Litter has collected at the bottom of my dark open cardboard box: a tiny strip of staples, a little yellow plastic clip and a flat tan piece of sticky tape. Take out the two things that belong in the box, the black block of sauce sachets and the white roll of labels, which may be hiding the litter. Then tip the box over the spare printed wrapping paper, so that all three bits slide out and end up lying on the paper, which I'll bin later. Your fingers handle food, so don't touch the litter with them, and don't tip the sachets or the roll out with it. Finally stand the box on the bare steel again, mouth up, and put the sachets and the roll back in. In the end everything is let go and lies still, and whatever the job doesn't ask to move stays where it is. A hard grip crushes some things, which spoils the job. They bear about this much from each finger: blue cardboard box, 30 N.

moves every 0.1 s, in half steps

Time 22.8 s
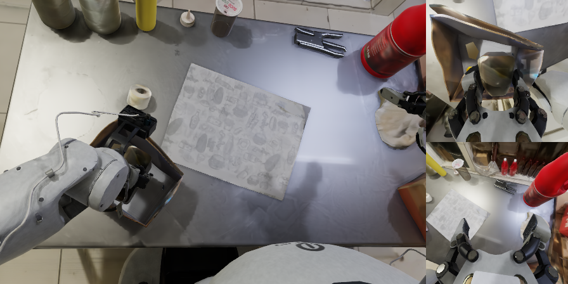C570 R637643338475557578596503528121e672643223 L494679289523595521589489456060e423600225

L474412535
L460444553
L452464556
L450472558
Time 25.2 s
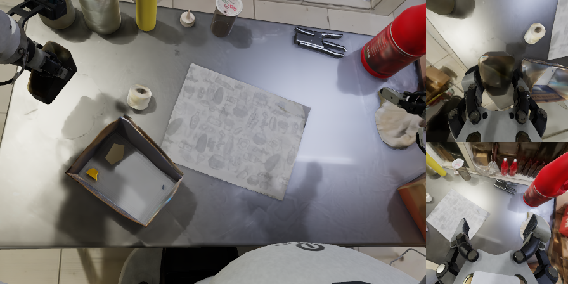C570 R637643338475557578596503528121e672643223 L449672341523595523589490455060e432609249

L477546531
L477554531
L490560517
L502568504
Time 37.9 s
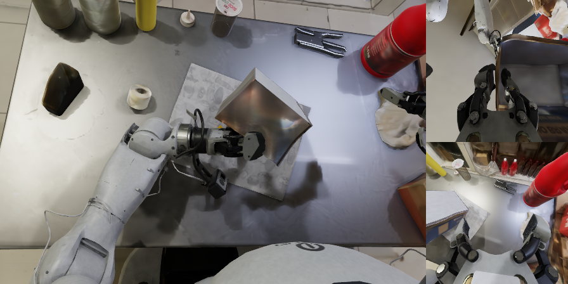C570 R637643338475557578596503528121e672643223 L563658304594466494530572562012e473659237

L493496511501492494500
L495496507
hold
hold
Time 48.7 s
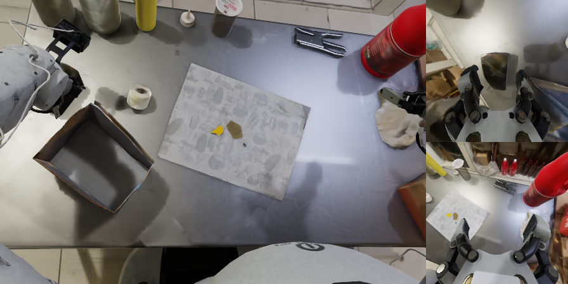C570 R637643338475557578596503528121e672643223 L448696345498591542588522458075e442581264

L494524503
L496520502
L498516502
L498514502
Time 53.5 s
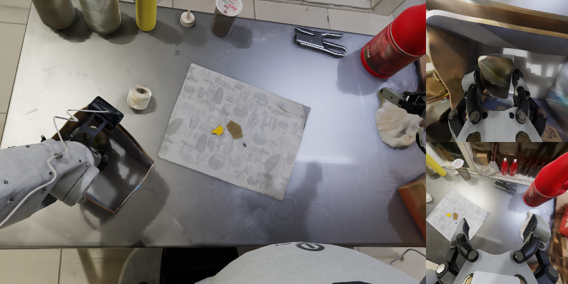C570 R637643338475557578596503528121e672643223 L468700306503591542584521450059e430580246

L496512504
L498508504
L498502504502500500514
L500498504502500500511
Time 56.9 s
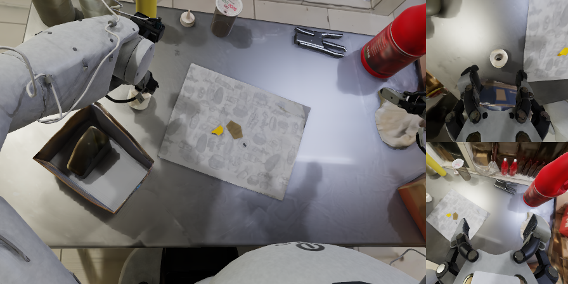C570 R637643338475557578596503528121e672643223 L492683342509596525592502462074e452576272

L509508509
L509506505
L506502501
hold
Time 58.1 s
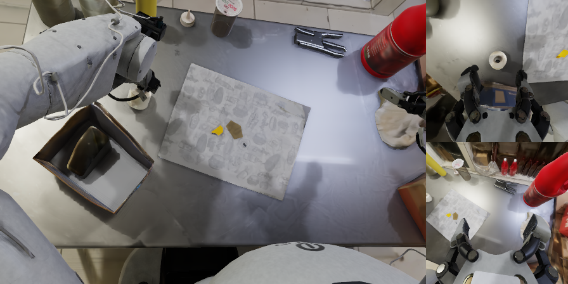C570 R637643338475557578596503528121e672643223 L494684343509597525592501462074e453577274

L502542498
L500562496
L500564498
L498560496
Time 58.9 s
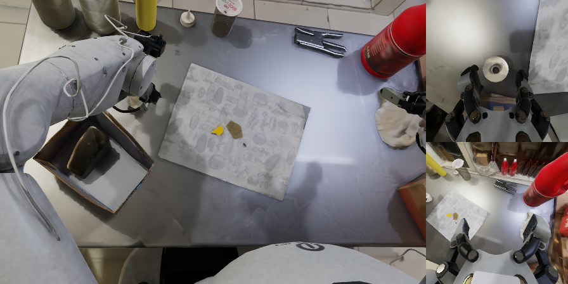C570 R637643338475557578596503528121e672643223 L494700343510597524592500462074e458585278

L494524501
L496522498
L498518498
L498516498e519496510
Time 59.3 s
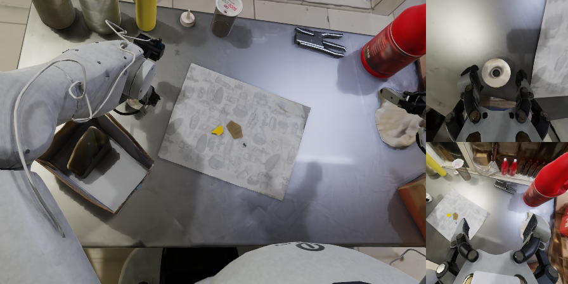C570 R637643338475557578596503528121e672643223 L494704342510597524593499462074e460587279

L498514500e521494512
L494512503
L494508503
L496506498500500500494
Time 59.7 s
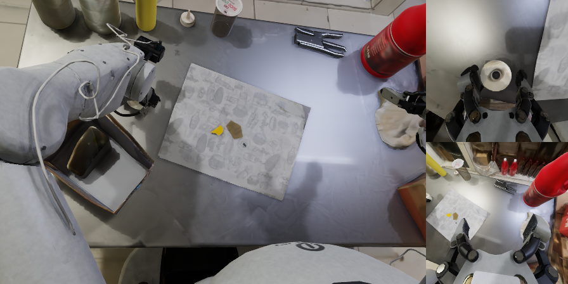C570 R637643338475557578596503528121e672643223 L494706343510597524592500462073e462587281

L496504498500500500494
L496502500500500500487e515492506
L496502500500500500487e515492506
L494500503500502502487
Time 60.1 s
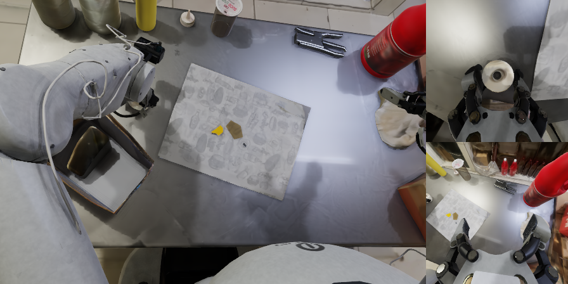C570 R637643338475557578596503528121e672643223 L494707342510597523592499461060e464586281

L496500502500500502487
L498500500500500500494
L500500500500500500494
L500500500500500500494
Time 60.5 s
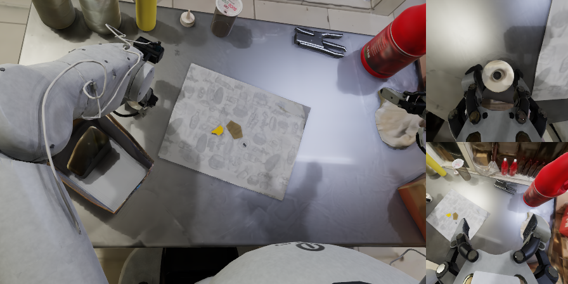C570 R637643338475557578596503528121e672643223 L494707342510597523592500462060e464586281

L500500500500500500504
hold
hold
L500476500
L500452500
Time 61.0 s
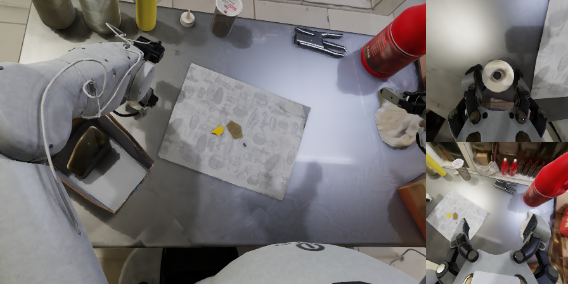C570 R637643338475557578596503528121e672643223 L494704342510597523592499461060e463583281

L498414504
L498394502
L496386486502506500500
L494392466502512500500
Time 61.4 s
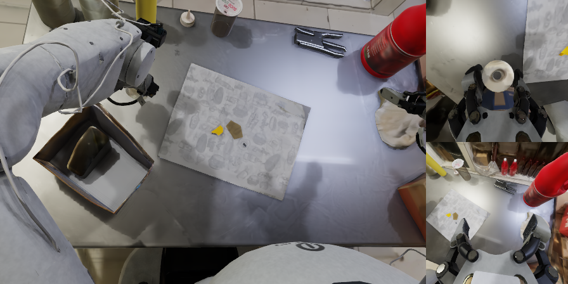C570 R637643338475557578596503528121e672643223 L493684340511597523591500459060e458570274

L487412437502514500500
L482428417502514500500
L482456413500512500500
L485472423500508500500
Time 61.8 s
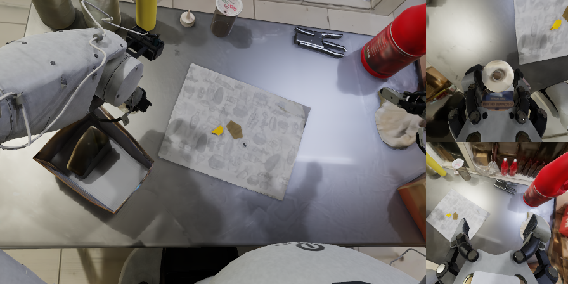C570 R637643338475557578596503528121e672643223 L490672325512597522587500450060e449560261

L488482427500508498500
L493488457e467500461
L493494455500504500500e467504461
L489496441500506500500
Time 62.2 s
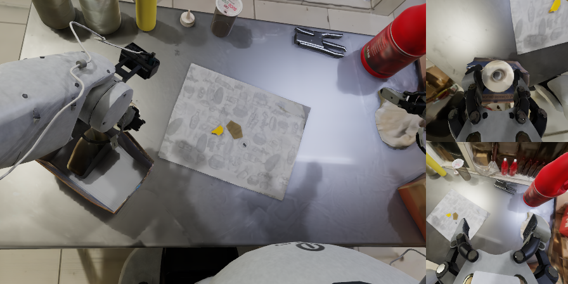C570 R637643338475557578596503528121e672643223 L488670314513597522585501447060e443559253

L489498423498508498500
L493498453
L493506455500506500500
L489514443502508500500
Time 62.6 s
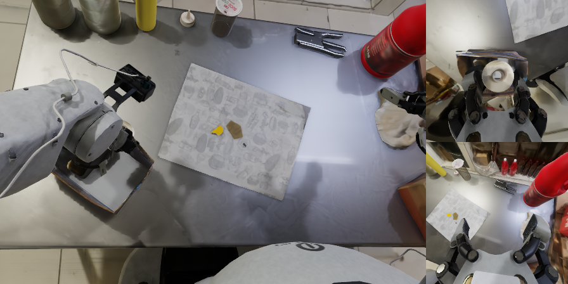C570 R637643338475557578596503528121e672643223 L486671303514597521582501442060e437559244

L489520425500508498500
L495512454
L497530472500506498500
L495552476500510500500
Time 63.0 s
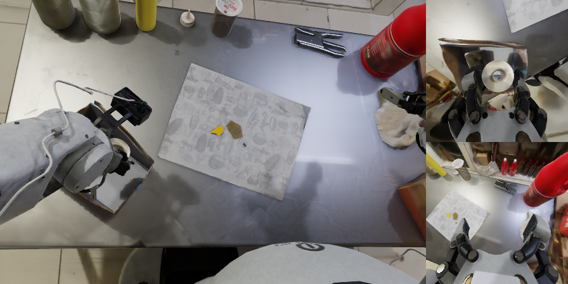C570 R637643338475557578596503528121e672643223 L484676295516596522578501438060e434562239

L494566462496510500500
L497570476e491542525
L499574488e494548537
L502572496
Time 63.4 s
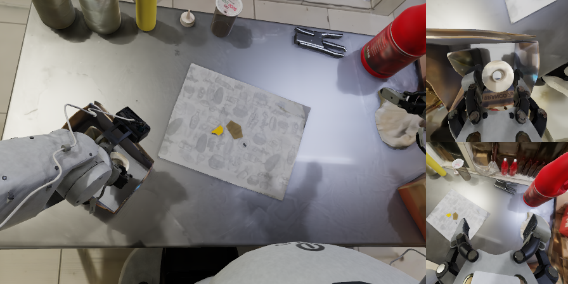C570 R637643338475557578596503528121e672643223 L484690291517597520576500435060e433569245

L502548496
L500540498
L500538502
L500538498
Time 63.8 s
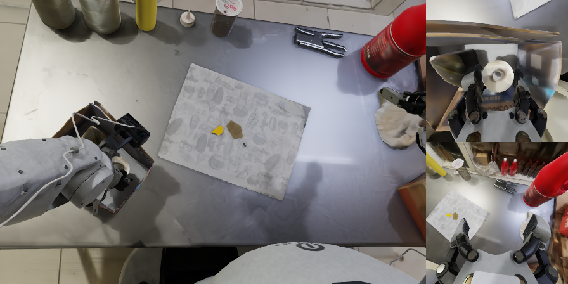C570 R637643338475557578596503528121e672643223 L483698291517597520576500436060e434573251

L502530498
L500524500
L500518502
L500516502
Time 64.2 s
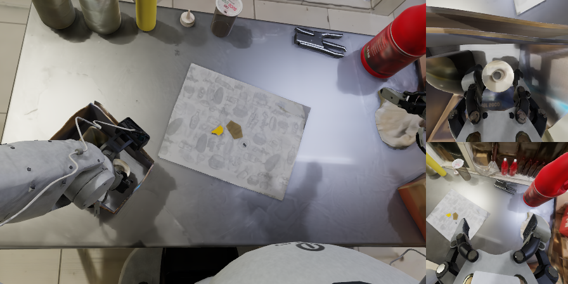C570 R637643338475557578596503528121e672643223 L483703291517597519576500435060e435576254

L500514502
L500514500
L500512502
L502510502
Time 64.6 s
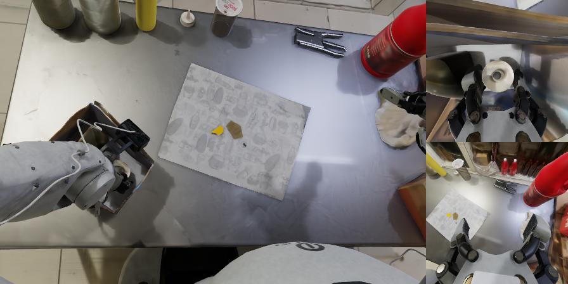C570 R637643338475557578596503528121e672643223 L483705291517597519576500435060e436577256

L500504502502500500514
L500500502502500500510
L500500500500500500506
hold
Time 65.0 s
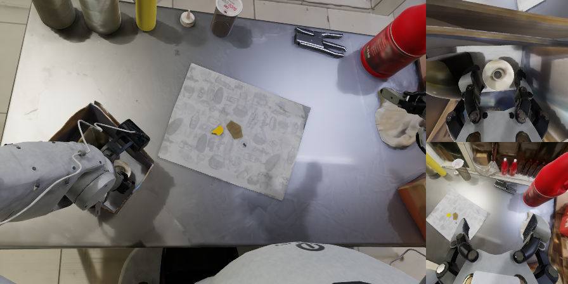C570 R637643338475557578596503528121e672643223 L484705291517597520576500435070e436577255

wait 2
L500474500
L500448500
L502412504
L502388504
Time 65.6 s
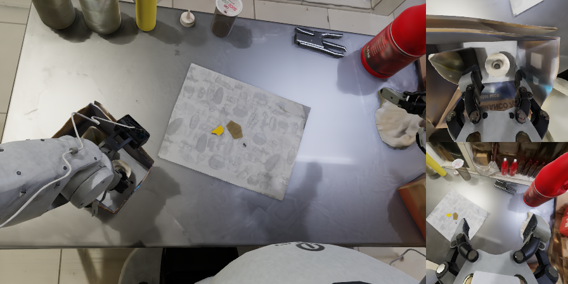C570 R637643338475557578596503528121e672643223 L483693290516597518576500435070e433572247

L503376508
L503376510e474474400
L503376510e479486404
L505374509
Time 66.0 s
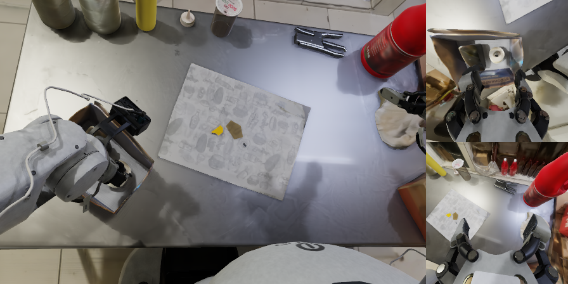C570 R637643338475557578596503528121e672643223 L483670290516597518576499435070e430566231

L501422510
L501472510
hold
hold
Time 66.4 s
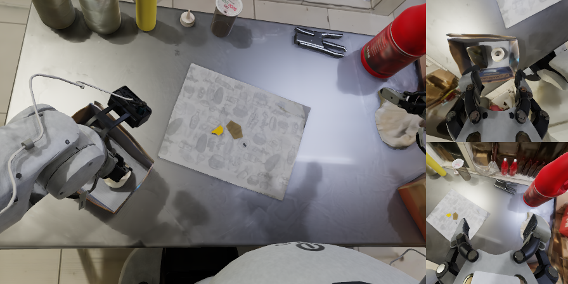C570 R637643338475557578596503528121e672643223 L484663291517597520576500435070e429564226

hold
hold
hold
hold
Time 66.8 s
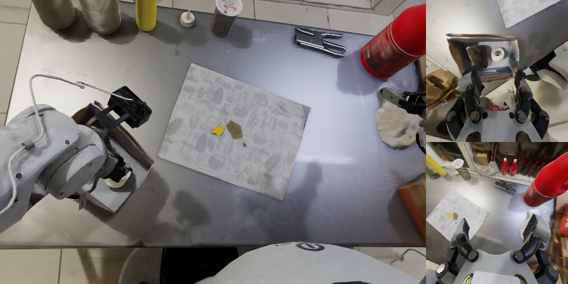C570 R637643338475557578596503528121e672643223 L484663291517597520576500435070e429564226

hold
hold
hold
hold
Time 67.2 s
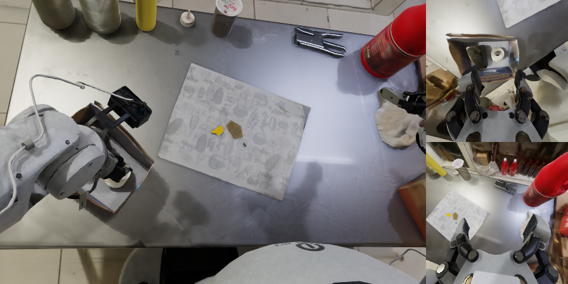C570 R637643338475557578596503528121e672643223 L484663291517597520576500435070e429564226

hold
hold
hold
hold
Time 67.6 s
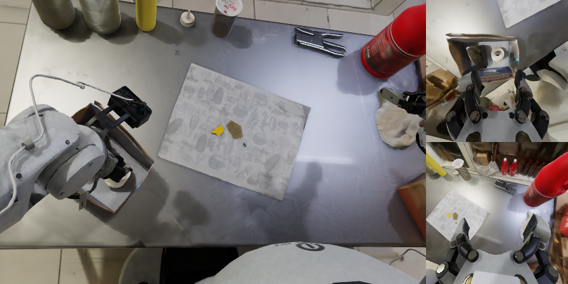C570 R637643338475557578596503528121e672643223 L484663291517597520576500435070e429564226

done
